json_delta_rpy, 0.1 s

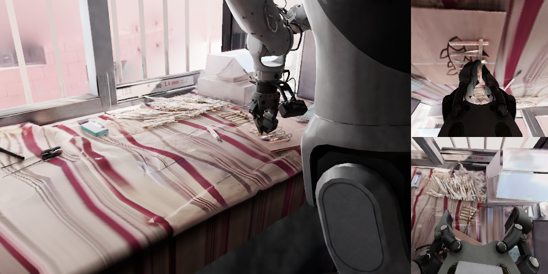R 459 -243 224, 82 13 -56, 14 -99 -3, 121. L 279 -86 31, -1 0 -100, 26 96 -1, 4. Camera -286 621 397, 69 -60 -40, -65 -76 1

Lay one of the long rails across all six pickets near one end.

{"left": {"position": {"x": 0.2, "y": -0.1, "z": -1.6}, "grip": 0.00}}
